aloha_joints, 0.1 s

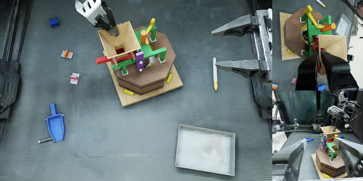R joints 0 -56 69 0 -15 -1, -8 -174 297, -3 100 2, 100 3 4, 62. L joints 26 -4 17 -36 52 12, 88 50 214, -24 -60 -76, -81 -31 50, 2. Camera -247 -8 722, 33 1 -94, 0 -100 0
[0.448, -0.067, 0.304, -0.634, 0.903, 0.214, 0.04, 0.006, -0.985, 1.205, -0.007, -0.257, -0.021, 1.00]

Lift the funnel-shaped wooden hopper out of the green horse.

[0.519, -0.132, 0.244, -0.621, 0.983, 0.197, 0.00, 0.006, -0.985, 1.205, -0.007, -0.257, -0.021, 1.00]
